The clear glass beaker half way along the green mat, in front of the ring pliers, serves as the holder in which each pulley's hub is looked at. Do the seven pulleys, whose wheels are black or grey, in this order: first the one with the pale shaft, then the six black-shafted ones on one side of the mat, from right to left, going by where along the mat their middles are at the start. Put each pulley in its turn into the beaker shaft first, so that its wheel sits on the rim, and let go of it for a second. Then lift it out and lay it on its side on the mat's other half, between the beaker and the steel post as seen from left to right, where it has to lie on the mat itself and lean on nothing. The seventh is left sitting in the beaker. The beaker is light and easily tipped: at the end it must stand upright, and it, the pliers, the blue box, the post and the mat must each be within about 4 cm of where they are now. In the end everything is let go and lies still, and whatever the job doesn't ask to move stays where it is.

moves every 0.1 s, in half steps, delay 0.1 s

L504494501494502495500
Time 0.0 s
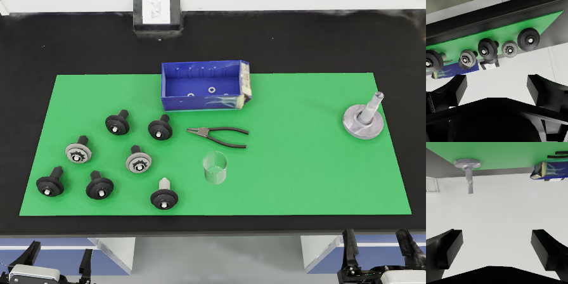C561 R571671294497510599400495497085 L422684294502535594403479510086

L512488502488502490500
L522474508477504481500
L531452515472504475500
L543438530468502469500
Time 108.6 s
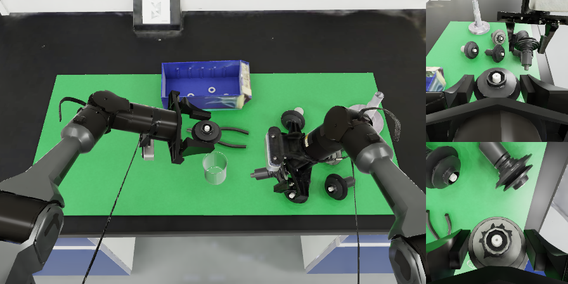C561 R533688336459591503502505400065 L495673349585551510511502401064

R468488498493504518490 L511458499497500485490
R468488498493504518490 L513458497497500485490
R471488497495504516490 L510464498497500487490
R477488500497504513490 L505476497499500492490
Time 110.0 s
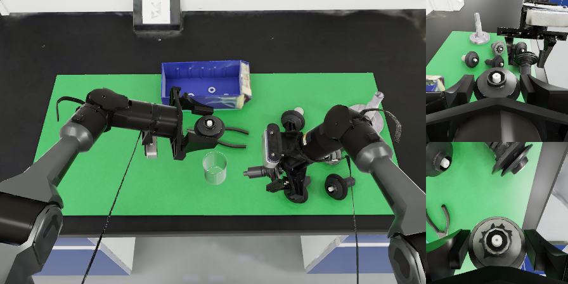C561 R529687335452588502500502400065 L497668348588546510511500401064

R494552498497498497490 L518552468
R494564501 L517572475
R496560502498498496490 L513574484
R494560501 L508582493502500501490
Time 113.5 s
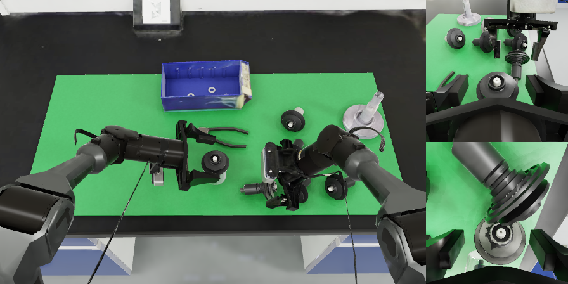C561 R532701335453588500500501400081 L497687342588547509509501400082

R557430458503502497500 L462452490500498500500
R554446449 L465460490
R549466437498502496500 L466470485499496502500
R543480437 L469476485
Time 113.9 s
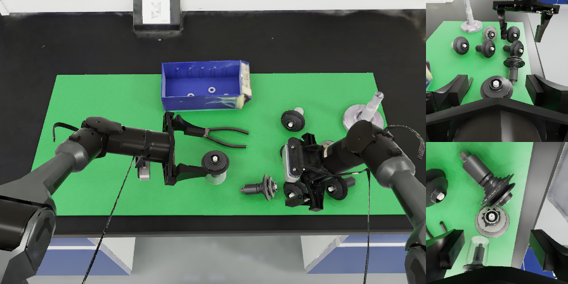C561 R541688328453588505498505400081 L491678340588547509509502400082

R535490444 L471484485497494503500
R528496453497500497500 L476490488497494503500
R523500462 L481496492497494500500
R518506468 L482498493497494500500
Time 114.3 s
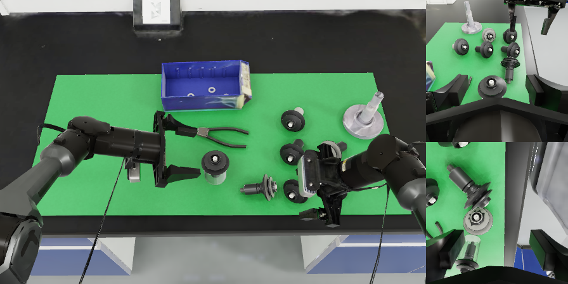C561 R546685321454589507498507400081 L488674337587547510510503401082

R514508473 L482500493497494500500
R513512474494500498500 L482500493496494502500
R513512477 L484502495
R512512479 L484504495496496502500
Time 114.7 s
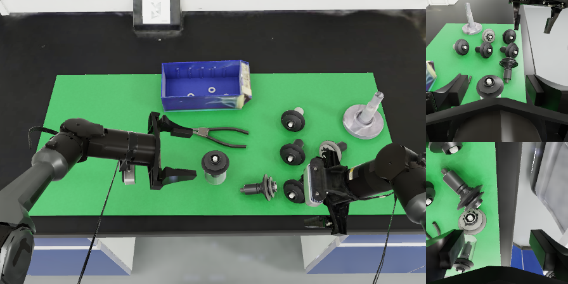C561 R547684317454589508497508400081 L486672335587548512511503401082

R511512480 L485506496
R511512480494500498500 L485506496497494500500
R509514486494500498500 L489508501497494500500
R506514492493500499500 L492512504497494500500
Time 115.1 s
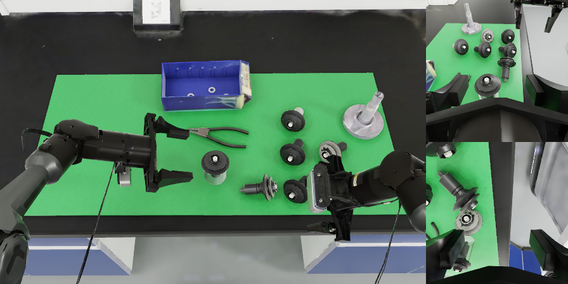C561 R548684315455589509497509400081 L484671334587548512511504401082

R505514497493500499500 L494514508
R505514497493500499500 L494514508
R503514497493500499500 L495514509
R503514497493500499500 L494514511
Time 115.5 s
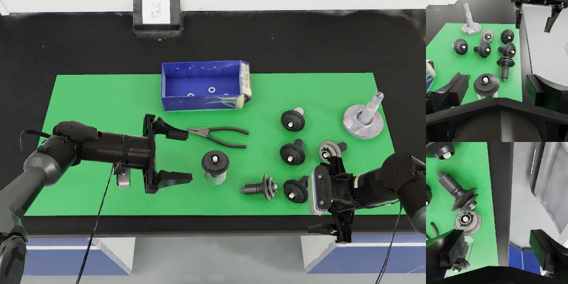C561 R549684314455589509497509400081 L484671333587548512512503401082

R503514497493500499500 L495512509
R503512497493500499500 L495510509
R501508498 L498508506
R501504498 L499506504
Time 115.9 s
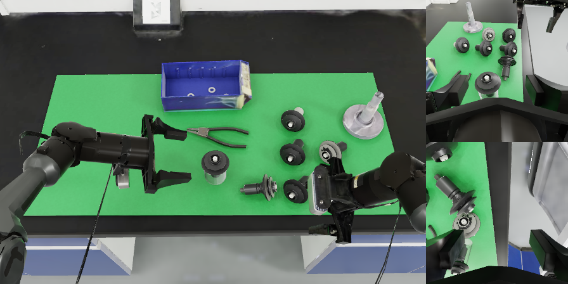C561 R549685314455589507497506400081 L483672334587548513514503401082

L500504503
hold
hold
hold
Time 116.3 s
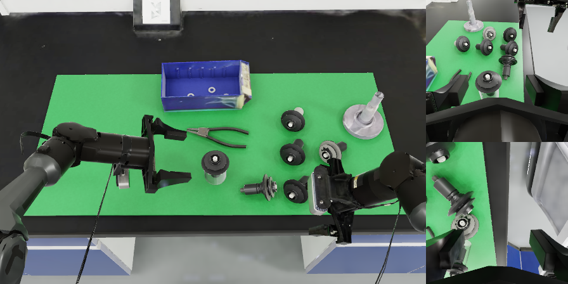C561 R549686314455589506497506400081 L483672334587548513514502401082

hold
hold
hold
hold
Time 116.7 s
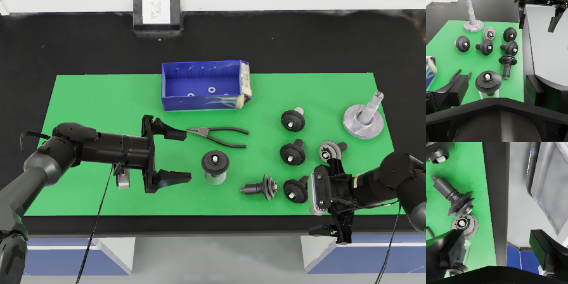C561 R549686314455589506497505400081 L483672334587548513514502401082

hold
hold
hold
hold
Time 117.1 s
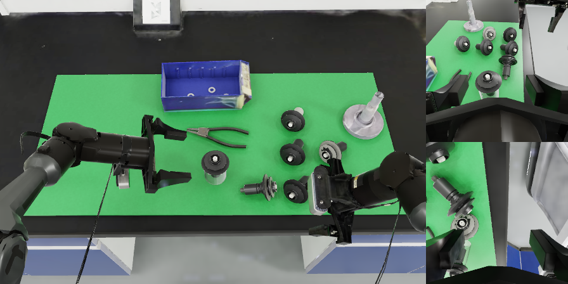C561 R549686314455589506497505400081 L483672334587548513514502401082

hold
hold
hold
hold
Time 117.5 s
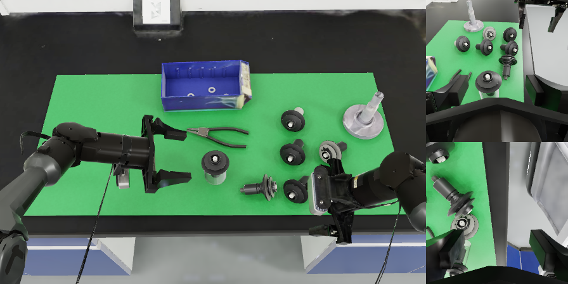C561 R549686314455589506497505400081 L483672334587548513514502401082

done
